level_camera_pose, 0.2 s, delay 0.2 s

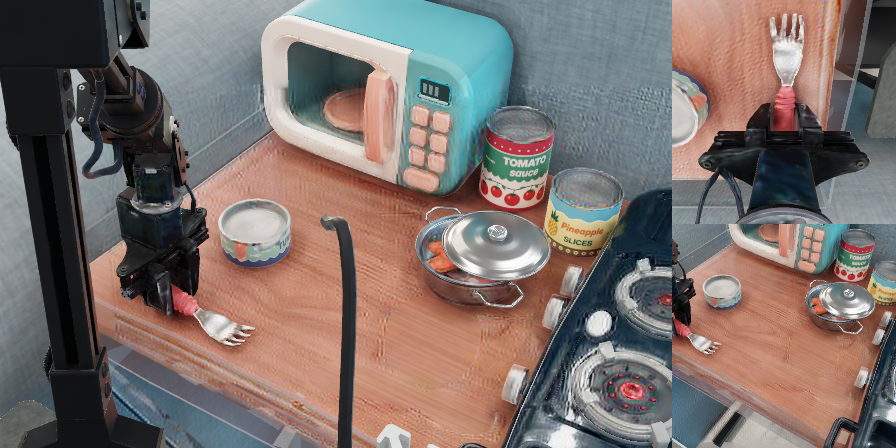R -140 535 576, -1 100 -3, -54 -3 -84, 22. Camera 552, 0 63 78, 100 0 0
R465634394499600497446497416022

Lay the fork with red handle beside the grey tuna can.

R465635394500600498446498416035
